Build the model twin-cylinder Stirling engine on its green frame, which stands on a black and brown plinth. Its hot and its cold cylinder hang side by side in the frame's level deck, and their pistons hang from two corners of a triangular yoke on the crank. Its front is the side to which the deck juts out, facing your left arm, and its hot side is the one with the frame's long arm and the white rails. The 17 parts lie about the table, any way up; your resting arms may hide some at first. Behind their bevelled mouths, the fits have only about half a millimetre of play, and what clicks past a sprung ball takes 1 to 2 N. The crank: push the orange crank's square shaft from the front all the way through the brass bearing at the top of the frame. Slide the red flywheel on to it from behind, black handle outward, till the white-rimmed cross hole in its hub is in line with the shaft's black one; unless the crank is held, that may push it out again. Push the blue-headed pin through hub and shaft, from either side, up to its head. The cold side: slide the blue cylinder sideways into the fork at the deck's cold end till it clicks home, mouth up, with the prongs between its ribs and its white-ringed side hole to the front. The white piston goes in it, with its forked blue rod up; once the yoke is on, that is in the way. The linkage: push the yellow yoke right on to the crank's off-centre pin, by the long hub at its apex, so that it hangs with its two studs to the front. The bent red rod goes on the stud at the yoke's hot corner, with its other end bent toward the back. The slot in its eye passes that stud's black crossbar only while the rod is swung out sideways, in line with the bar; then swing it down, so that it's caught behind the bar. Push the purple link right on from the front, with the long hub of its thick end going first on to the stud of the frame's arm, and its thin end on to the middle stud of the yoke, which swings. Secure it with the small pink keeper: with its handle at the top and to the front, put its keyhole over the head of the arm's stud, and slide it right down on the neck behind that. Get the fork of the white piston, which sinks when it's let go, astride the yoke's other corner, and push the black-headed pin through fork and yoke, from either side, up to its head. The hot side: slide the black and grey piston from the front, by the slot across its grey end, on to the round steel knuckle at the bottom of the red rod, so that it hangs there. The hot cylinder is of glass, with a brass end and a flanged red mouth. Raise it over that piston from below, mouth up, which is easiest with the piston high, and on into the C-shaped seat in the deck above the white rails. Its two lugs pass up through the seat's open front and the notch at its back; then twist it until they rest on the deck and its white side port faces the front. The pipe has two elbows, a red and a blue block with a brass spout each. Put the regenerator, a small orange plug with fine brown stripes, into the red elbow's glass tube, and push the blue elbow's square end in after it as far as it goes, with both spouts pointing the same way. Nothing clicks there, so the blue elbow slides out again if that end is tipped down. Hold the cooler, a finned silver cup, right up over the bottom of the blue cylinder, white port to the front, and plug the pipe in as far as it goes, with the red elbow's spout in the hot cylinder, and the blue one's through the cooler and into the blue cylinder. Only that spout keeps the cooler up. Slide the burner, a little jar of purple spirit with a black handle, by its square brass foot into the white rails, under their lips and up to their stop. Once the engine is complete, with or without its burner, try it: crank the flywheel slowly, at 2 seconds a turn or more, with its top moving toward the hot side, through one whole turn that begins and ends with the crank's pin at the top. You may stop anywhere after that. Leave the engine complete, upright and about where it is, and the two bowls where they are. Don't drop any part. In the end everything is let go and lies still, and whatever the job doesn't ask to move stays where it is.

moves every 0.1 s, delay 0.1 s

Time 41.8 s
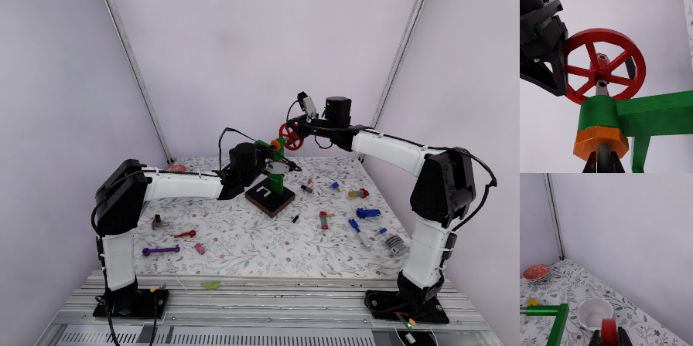C540 R523579419429516569570499572012 L512593397549502587491600502009

R500503501 L500501500503502500492
R500503501 L500501500503502500492
R500503501 L500501500503502499492
R497503499498501500490 L500501500503502499492
R495503498496500499490 L500501500503502499492
R494503498496500499490 L500501500503502499492
R496502499497501499490 L500501500503502499492
L500501500503502499492
R500498502 L500501500503502499492
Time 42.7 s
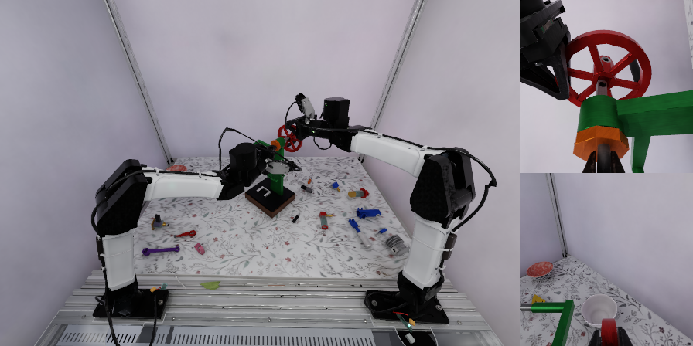C540 R521580418429518568569500572012 L512593397549502587491600502009

R501498502 L500501500503502499492
R501498502 L500501500503502499492
R500497502 L500501500503502499492
R500497502 L500501500503502499492
R500496501 L500501500503502499492
